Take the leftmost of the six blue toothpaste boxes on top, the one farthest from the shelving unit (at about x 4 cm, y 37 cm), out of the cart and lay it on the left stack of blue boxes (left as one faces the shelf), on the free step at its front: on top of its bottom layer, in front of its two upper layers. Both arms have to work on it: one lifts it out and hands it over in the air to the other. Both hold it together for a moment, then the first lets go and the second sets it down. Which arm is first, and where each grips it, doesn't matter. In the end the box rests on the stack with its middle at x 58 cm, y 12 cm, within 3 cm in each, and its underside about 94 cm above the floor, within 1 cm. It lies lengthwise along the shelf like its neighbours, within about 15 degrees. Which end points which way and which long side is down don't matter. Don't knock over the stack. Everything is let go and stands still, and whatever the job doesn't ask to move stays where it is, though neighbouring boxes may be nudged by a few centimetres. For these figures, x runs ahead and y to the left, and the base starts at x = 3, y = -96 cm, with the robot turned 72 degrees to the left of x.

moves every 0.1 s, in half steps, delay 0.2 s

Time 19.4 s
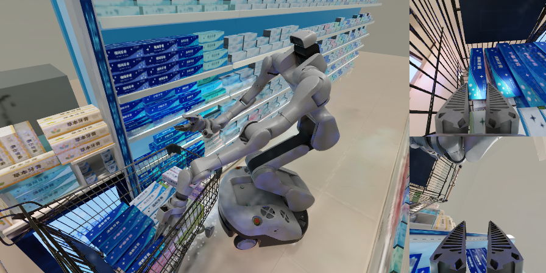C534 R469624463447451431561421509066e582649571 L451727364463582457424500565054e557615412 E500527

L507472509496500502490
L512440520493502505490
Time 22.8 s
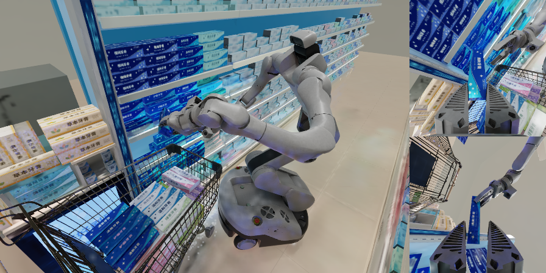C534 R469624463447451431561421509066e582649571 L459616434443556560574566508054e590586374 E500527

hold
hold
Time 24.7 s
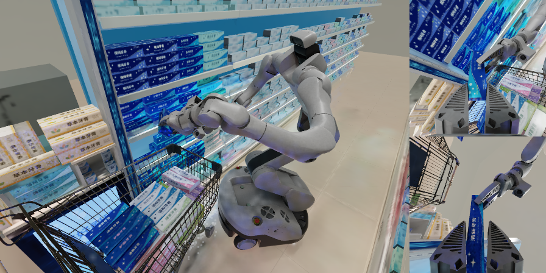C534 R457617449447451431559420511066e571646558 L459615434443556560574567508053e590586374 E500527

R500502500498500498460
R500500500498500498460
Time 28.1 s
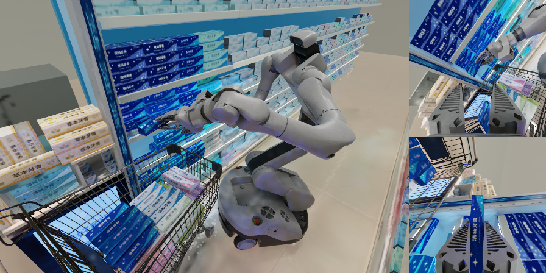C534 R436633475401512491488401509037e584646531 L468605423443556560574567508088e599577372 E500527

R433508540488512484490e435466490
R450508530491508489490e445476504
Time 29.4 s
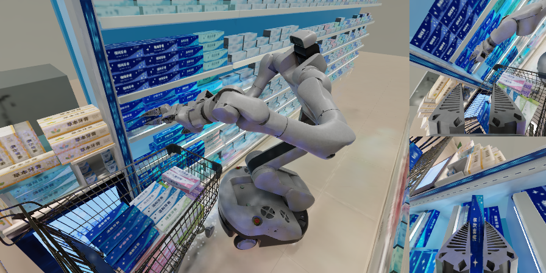C534 R413638491404529507474406523037e565633522 L469605423443556560574567508088e600577372 E500527

R463498526
R470500519
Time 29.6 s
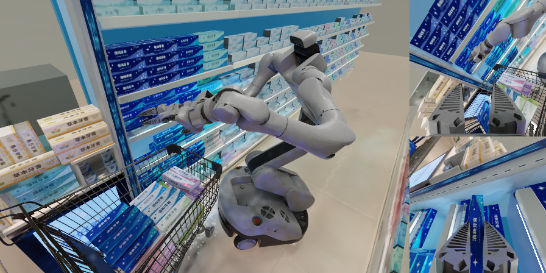C534 R409638494405529511474406524037e561630521 L469605423443556560574567508088e600577372 E500527

R478504516
R482506516
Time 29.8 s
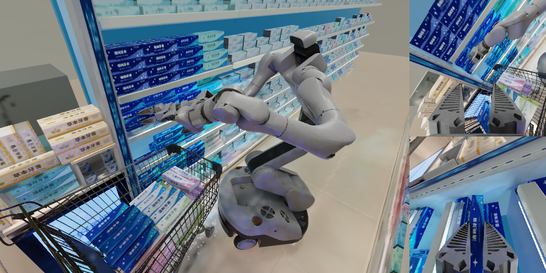C534 R405638496405529512474406524037e559628521 L469605423443556560574567508088e600577372 E500527

R487508510e484498516
R491510509e484498516
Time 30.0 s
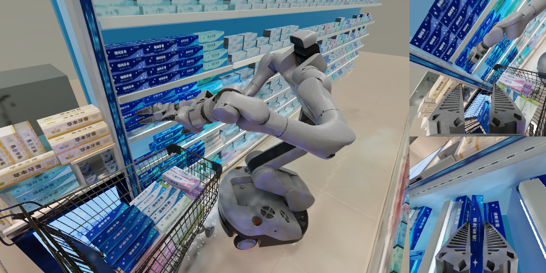C534 R403638497405529512474406524037e558627521 L469605423443556560574567508088e600577372 E500527

R495502509
R498500504
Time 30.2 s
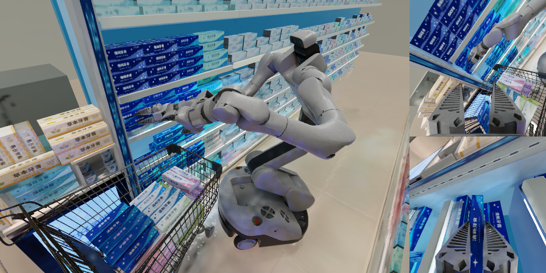C534 R402640498405529511474407524037e557627522 L469605423443556560574567508088e600577372 E500527

hold
hold
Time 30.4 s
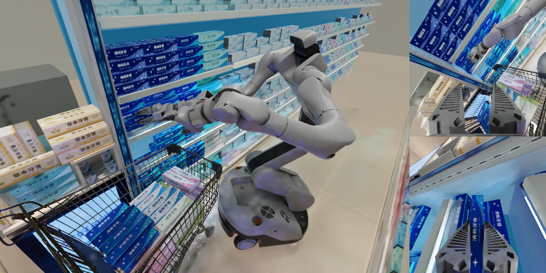C534 R402640499405529512474406524037e556627523 L469605423443556560574567508088e600577372 E500527

hold
R502500498498500500514
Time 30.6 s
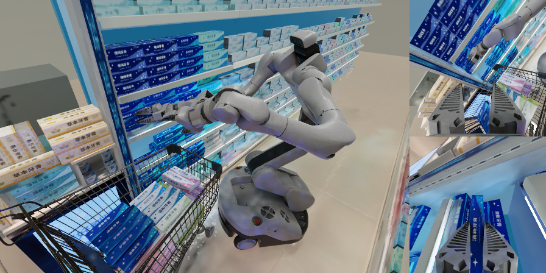C534 R401640499405529512474406524037e556627523 L469605423443556560574567508088e600577372 E500527

R502498498500502500514
R502496498500502500511
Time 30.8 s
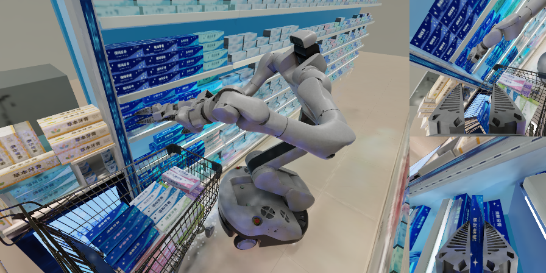C534 R402640499405529512474406524038e556627523 L469605423443556560574567508088e600577372 E500527

hold
R509500493
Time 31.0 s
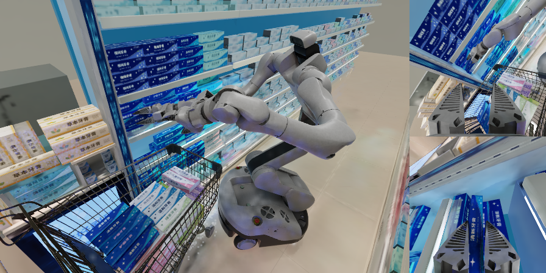C534 R402640499405529512475406525048e556627523 L469605423443556560574567508088e600577372 E500527

R518500484e503506506
R527500479e507510505
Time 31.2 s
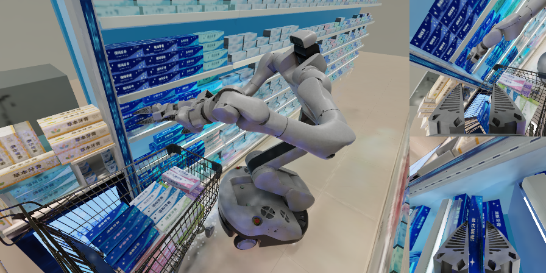C534 R402639499405529512475406525048e556627523 L469605423443556560574567508088e600577372 E500527

R526500485
R530500481500498500500
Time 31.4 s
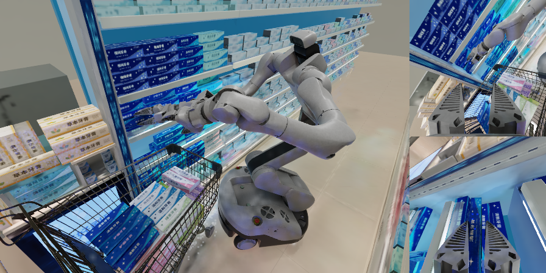C534 R404639496405529512475406524048e557627523 L469605423443556560574567508088e600577372 E500527

R535502476
R553500478504494502500
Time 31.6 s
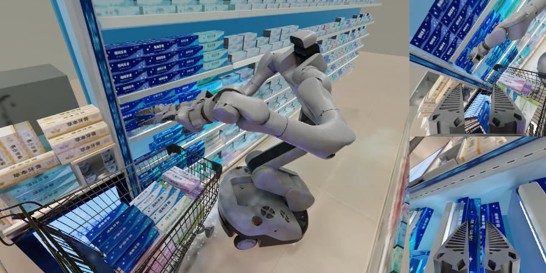C534 R406638494405528512475406524048e558628523 L469605423443556560574567508088e600577372 E500527

R570494472507490507500
R569500480507488507500
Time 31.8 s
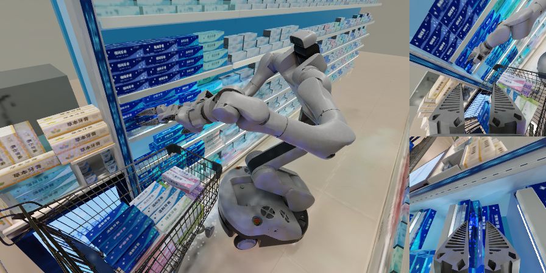C534 R410638491404528510475406523048e560630524 L469605423443556560574567508088e600577372 E500527

R562500487505490505500
R547502496506492503500e542532519
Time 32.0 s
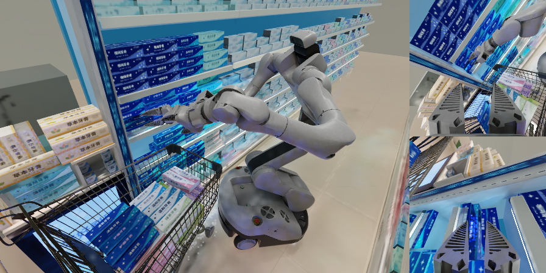C534 R417636487403524507477405520048e563635528 L469605423443556560574567508088e599577372 E500527

R534502498504494502500e539524509
R521512496
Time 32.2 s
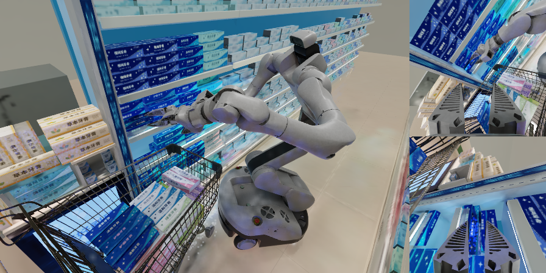C534 R423635486402522504479404517048e566638531 L469605423443556560574567508088e599577372 E500527

R508508499
R502506500
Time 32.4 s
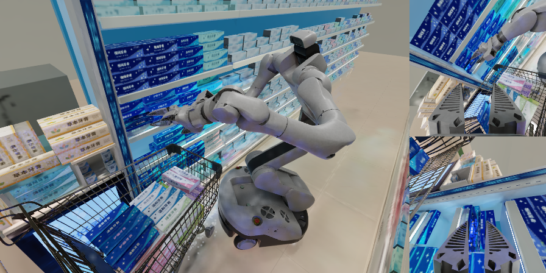C534 R425635486402521502480403516048e569640532 L469605423443556560574567508088e599577372 E500527

R502504500
R502504500
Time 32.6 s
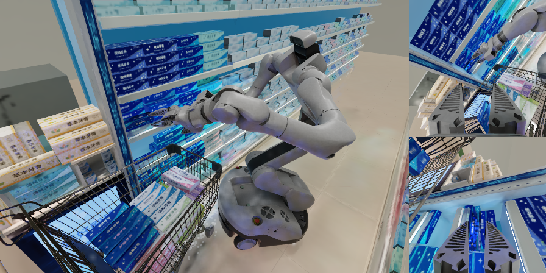C534 R426635486402521502479403516048e570641532 L469605423443556560574567508088e599577372 E500527

R502504500
R502504500
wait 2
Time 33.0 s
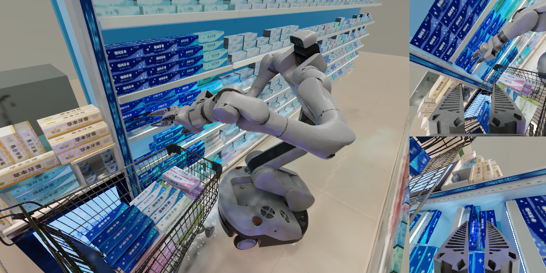C534 R426635486402521502479403516048e570641532 L469605423443556560574567508088e599577372 E500527

hold
hold
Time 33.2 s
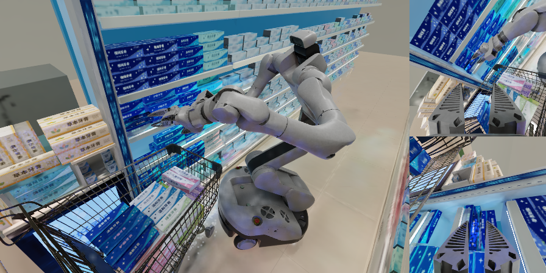C534 R426636486402521502479403516048e570641532 L469605423443556560574567508088e599577372 E500527

hold
hold
